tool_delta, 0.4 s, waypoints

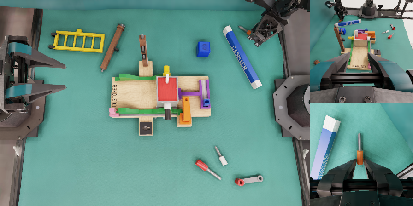R 345 658 385, -12 99 10, 67 1 74, 13. L -206 426 153, 93 35 8, 9 0 -100, 40. Camera 673, 0 98 22, 100 0 0

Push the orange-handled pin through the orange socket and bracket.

R502485465500499500487 L500500500500500500501
